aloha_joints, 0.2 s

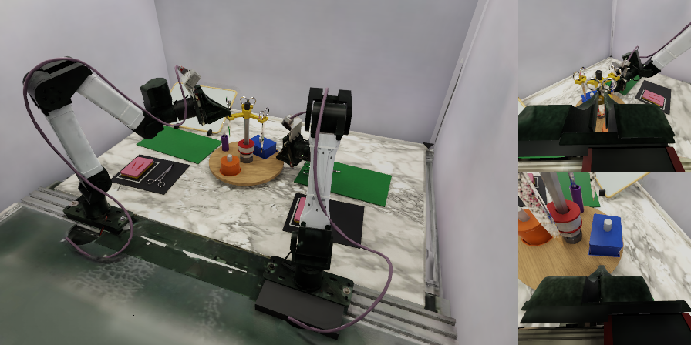R joints 11 122 59 33 -57 -32, 435 -88 46, 30 91 -27, 95 -28 10, 0. L joints -26 83 31 61 24 -4, 347 63 229, 64 -76 13, -76 -65 1, 13. Camera -473 -370 673, 75 29 -59, 37 -93 0
[-0.447, 1.452, 0.534, 1.063, 0.426, -0.064, 0.15, 0.187, 2.136, 1.038, 0.570, -1.002, -0.563, 0.00]

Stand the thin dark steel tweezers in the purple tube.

[-0.349, 1.511, 0.586, 1.119, 0.694, -0.118, 0.00, 0.186, 2.149, 1.035, 0.545, -0.994, -0.558, 0.00]
